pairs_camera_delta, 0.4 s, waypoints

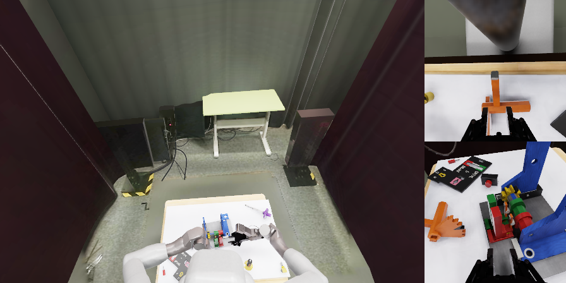R 116 636 1224, -80 41 43, 7 -65 76, 25. L 6 722 1081, 22 87 44, -98 20 9, 28. Camera 1386, -3 -71 -71

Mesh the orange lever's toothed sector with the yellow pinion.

R: position x=+0 y=+0 z=+0 rotation rx=+0.1 ry=-0.1 rz=+0.0 grip=+1 | L: position x=+12 y=+44 z=+25 rotation rx=-0.4 ry=-1.3 rz=+0.0 grip=+1
